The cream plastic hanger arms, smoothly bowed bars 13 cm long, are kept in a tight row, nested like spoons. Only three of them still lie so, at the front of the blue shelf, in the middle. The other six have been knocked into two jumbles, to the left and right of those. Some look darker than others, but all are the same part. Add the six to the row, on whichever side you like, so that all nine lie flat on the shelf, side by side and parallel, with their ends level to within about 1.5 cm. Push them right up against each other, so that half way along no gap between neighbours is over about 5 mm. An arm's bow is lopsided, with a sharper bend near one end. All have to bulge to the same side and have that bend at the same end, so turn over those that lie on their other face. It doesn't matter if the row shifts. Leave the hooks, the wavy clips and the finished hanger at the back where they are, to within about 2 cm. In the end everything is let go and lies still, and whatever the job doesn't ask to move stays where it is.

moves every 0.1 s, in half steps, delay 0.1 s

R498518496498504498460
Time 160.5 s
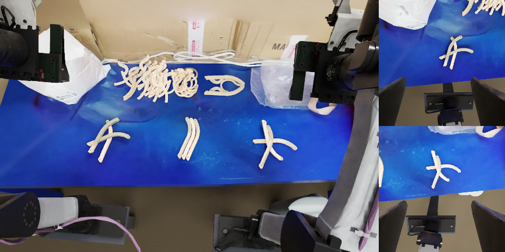C570 R561628314503589546600500492087 L424628326507588547599497490087

R495538493496508497460
R488584483493520489463
R481614474494530483484
R479642460495538476491
R485652458498546470500
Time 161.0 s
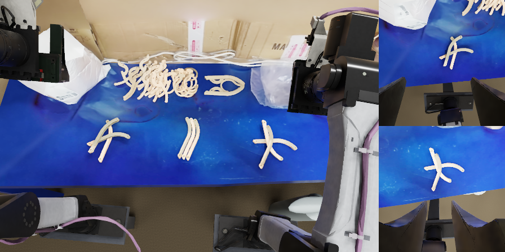C570 R558646313510591541599496486032 L424628326507588547599497490087

R489658457504550467500
R493656461510552465500
R504636465514546468500
R511614472517540472500
R518574482516528480500
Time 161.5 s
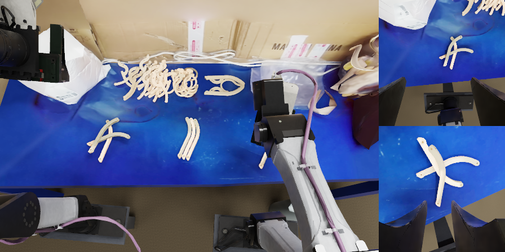C570 R553681306534587537592479466032 L424628326507588547599497490087

R519548490512520486500
R518526496509512491500
R512518499505508493500
R510510499503506494500
R508504501503504496500
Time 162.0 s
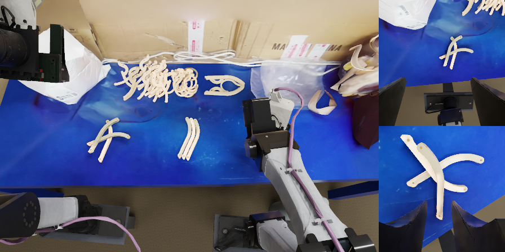C570 R555691304542583538587476457032 L424628326507588547599497490087

R508502499502504496500
R506500501
R506500501
R506500501
R506498501
R506498501
R506498501503504496500
R506498501503504496500
R506498501
R506500501
R506500501
R506498499
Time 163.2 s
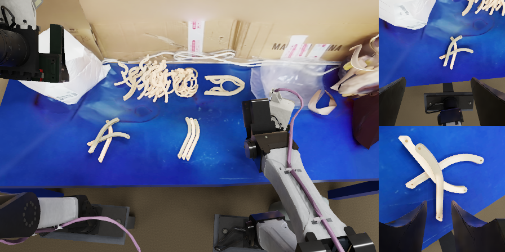C570 R555691304543582538586476456032 L424628326507588547599497490087

R504498500
R504498502
hold
hold
hold
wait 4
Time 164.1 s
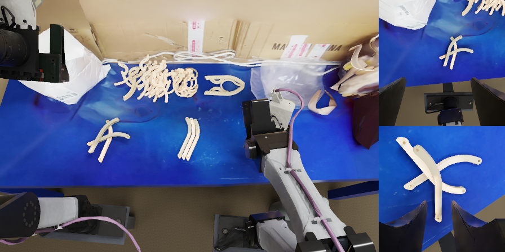C570 R556691304544581538586475455032 L424628326507588547599497490087

hold
hold
R500508498
R500516498498498502500
R501524494
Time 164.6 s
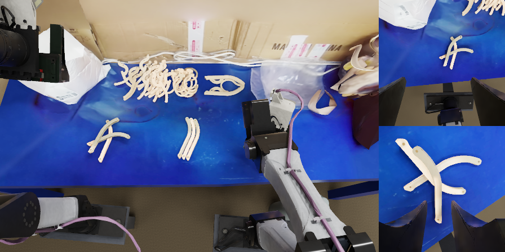C570 R556692304544581539585475454032 L424628326507588547599497490087

R503530494
R503534492494498503500
R503532492494496503500
R503524494494496503500
R501518494494496503500
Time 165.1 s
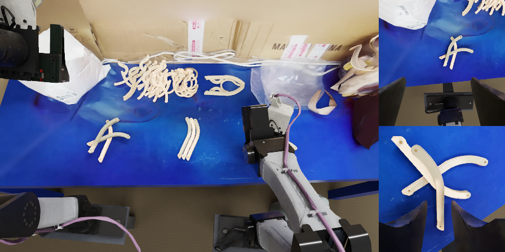C570 R557697304544580540585476454032 L424628326507588547599497490087

R499514494494496503500
R499510494495496505500
R500508496495496505500
R498506498495496505500
R498506498494496503500
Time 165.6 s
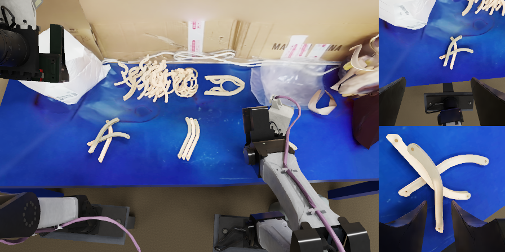C570 R557698303544580539585476454032 L424628326507588547599497490087

R498506498494496503500
R498504498496496502500
R498504498496496502500
R498504498496496502500
R498504498496496502500
R498504498496496502500
R498504498496496502500
R498504498496496502500
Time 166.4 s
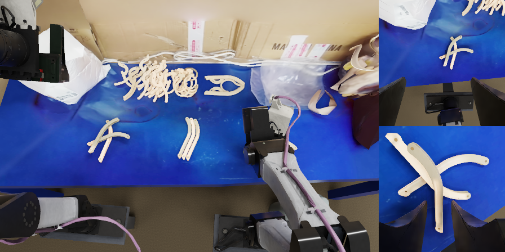C570 R557698303544581539585475454032 L424628326507588547599497490087

R498504498
hold
hold
R500502500498500502468
R500502500498500502468
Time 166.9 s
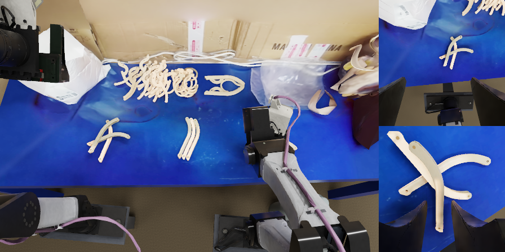C570 R557698303543581539586476455023 L424628326507588547599497490087

R500500500498500502486
R498500500500498500493
R498500502500498500493
R498500500500500500493
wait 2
R493478511504500502493 L501518494500502500460
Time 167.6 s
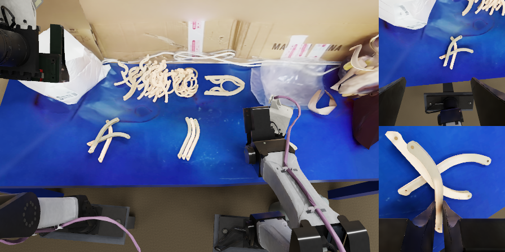C570 R557699303543582538586476456008 L424628326507588547599497490087

R491454521508498501492 L503536488498506500460
R487432524510500501492 L509580471496512502463
R480414533514500502493 L515610458498520502484
R446412535515498510493 L519638443496524502491
R417418532514498516492 L523650441494528503500
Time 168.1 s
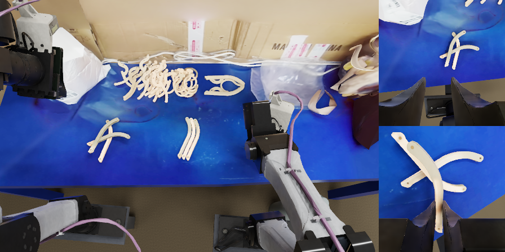C570 R556693302543583537587474457008 L424641323508589544599498486034

R373442532511498527493 L525656441494530501500
R342466529507500537493 L523658443494530501500
R325492521495504541493 L520638453494528501500
R323502516489508542492 L517620462496524500500
R344514513490510535492 L513582478500516498500
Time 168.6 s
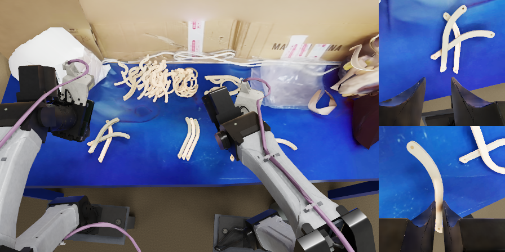C570 R530685306527589537593486465008 L428678311513592537595499469033

R370524510489512529493 L510556487502510498500
R418530506494512521492 L508530499504506498500
R449530508500510514493 L508522501
R470520506503508510493 L508512503
R484522498500504504493 L508506501
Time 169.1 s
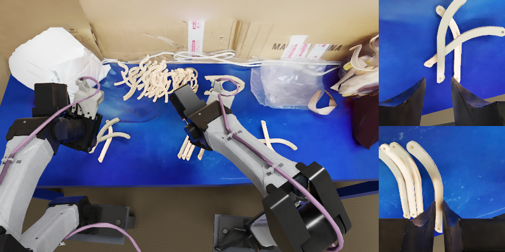C570 R512691308517594531593496463008 L429689309514592536594499465033

R491516493 L506502501
R493510493 L506502501
R491504493 L506502501
R491504495 L506502501
R491504495 L506502501
R491504495 L506502501
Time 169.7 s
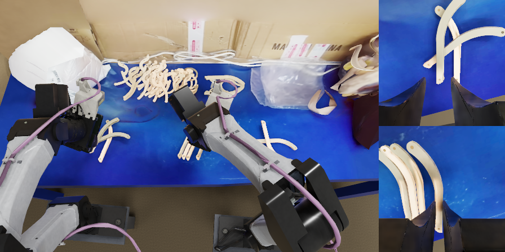C570 R511694308516594531592497461008 L429690309515592536594499465033

R491504495 L504502502
R491504495
R493502495
R496502497
hold
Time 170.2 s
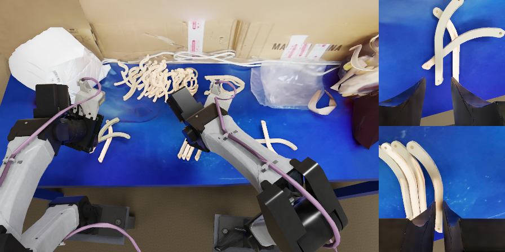C570 R510694307516594531592497461008 L429690309516592536593498464033

hold
hold
R498508500 L502508498507500505500
R498514500502498500493 L502516496513500510500
R498524498 L497522490516500514500
R500528496 L489524493516496516500
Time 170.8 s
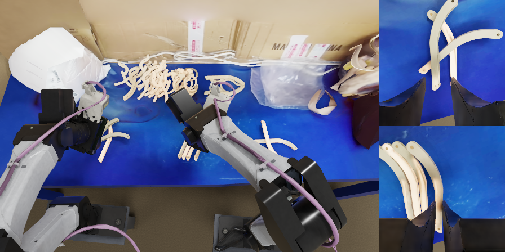C570 R509696308515594532592498461008 L431692309516590540592501461033

R502528498 L485522496512492513500
R504524498 L484520498505492509500
R504516500 L486512500503492506500
R504510500 L488508501502492504500
R502506502 L490504499500492504500
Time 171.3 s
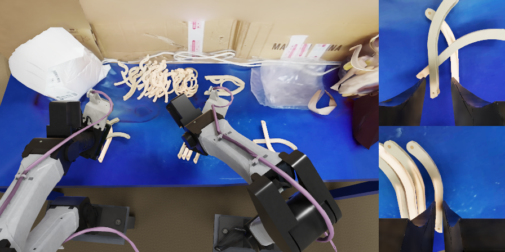C570 R509701307515594531592498462008 L431697309512588545591508460033

L490502499500494504500
L490500501500494504500
L490500501500494504500
L490498501500494504500
L490498501500494504500
L490498501500494504500
L490498501500494504500
L490498501500494504500
L490498501500494504500
L492498501500494502500
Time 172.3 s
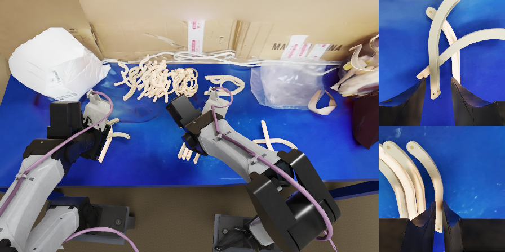C570 R509701307515594531592498462008 L431697309511588545592508461033

L494498501
hold
hold
R502500500502498500514 L500498500500498500467
R502500500502498500511 L500498500500498500467
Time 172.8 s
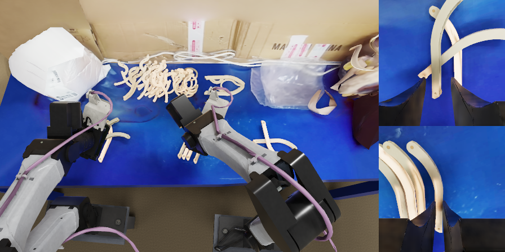C570 R509701307515594531592498462008 L430697308510589545592509462024

R502500500502498500508 L500498500500498500486
L500498500500500500491
R502500496 L500498502500500500491
R502500496 L500498502500500500491
R502500496
R502500496
R497478504502500502500 L501476508504498500491
R491456511504500503500 L502452516508498499491
R491436511507500505500 L504430516510498499491
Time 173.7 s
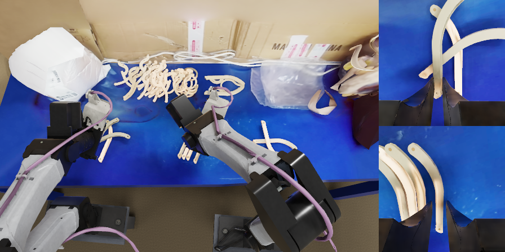C570 R509701307516594532592497462018 L430697308509589544593509463010

R484416520511500509500 L507412523514500498491
R473404523517504520500 L512406519505498489491
R464404520518510530500 L518410512494496483491
R449418512520520550510 L529426507475488461491
R434430506520528568510 L538444501461482442491
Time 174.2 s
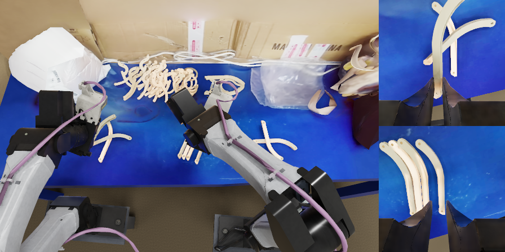C570 R508690307511593535592504460020 L431684306511592539594503465010

R421444498516534585506 L552452498450472421491
R419458482505534594500 L566456494446464404491
R415460478498532601500 L574446497451452393491
R414458476492528604500 L577442501454442387491
R413450476489518604500 L575432507460430384491
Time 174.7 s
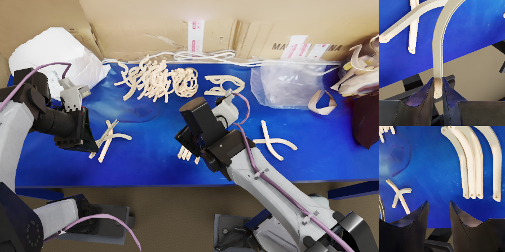C570 R493682309471580552566556451028 L438680299551586505586448502010

R414446476484512603500 L570428514464420384491
R418448476479502593500 L568430510466418389491
R426450475476496586500 L560432509469418395491
R431464476476492565500 L548438514478430416491
R437482475476490547500 L539444519486442433491
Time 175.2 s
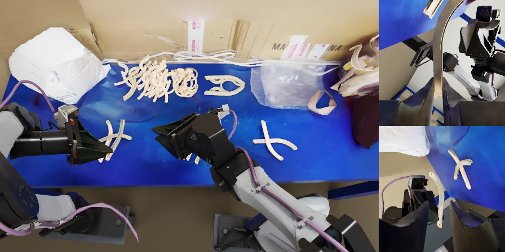C570 R477672309433548557518584449028 L451673295589541522525418552010

R443492477479490529500 L527454523495460456491
R451494482484492516500 L521458520499474472491
R462494488489494509500 L516466516500484480491
R468484498497496508500 L513472510498490484491
R474476503501498508500 L511478505496492484491
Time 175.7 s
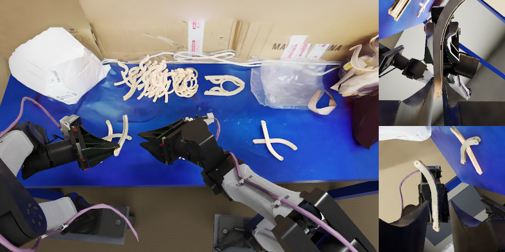C570 R468674305425544549509580441028 L456669297589526538499418557010

R481472506501498508500 L506480503499494488491
R485470510503500508500 L504482503501496490491
R487470512503500506500 L504484503503496492491
R487470510505498505500 L502486504505496493491
R485470510505498505500 L502486502505496493491
